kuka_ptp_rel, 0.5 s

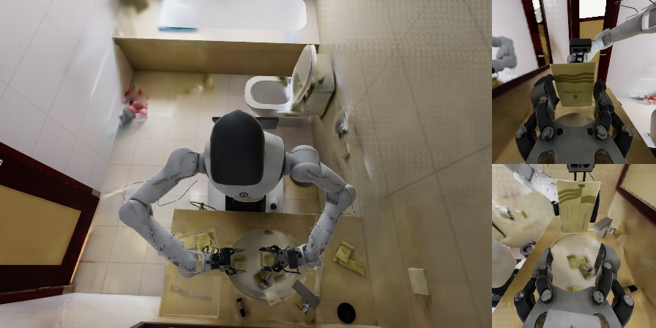R joints -7 -42 -13 -95 -36 -40 -21, 369 12 228, -9 99 -14, 100 9 3, 84. L joints 67 -44 -51 -92 64 -52 42, 362 86 272, 11 -95 31, -99 -12 -1, 68. Camera 387 19 1372, -39 -1 -92, -3 100 0

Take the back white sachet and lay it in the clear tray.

R: PTP_REL {A1 0.23, A2 -0.03, A3 -0.31, A4 0.00, A5 0.06, A6 0.12, A7 -0.21}
R: GRIP(84.7)
L: PTP_REL {A1 -2.70, A2 0.19, A3 4.13, A4 0.45, A5 -0.08, A6 2.19, A7 2.55}
L: GRIP(50.4)
